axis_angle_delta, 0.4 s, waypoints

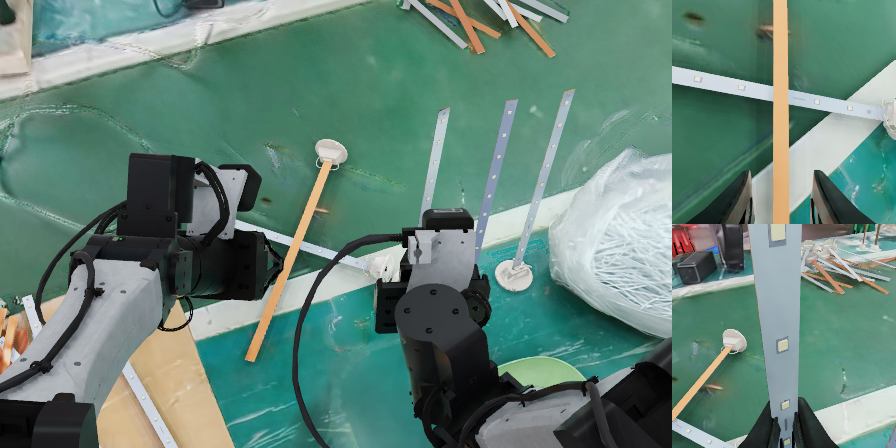R 398 -196 119, 94 -26 -22, -27 -96 -5, 9. L 464 -45 58, 29 -57 -77, -54 -76 36, 30. Camera 2 4 848, 51 -15 -84, -32 -95 -3

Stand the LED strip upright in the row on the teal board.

right position: -0.9 -0.6 -1.1; rotation: -0.37 0.73 -0.57 2.1; gripper: 0.0
left position: 0.0 0.1 -0.8; rotation: 0.80 0.59 -0.09 0.8; gripper: 3.0
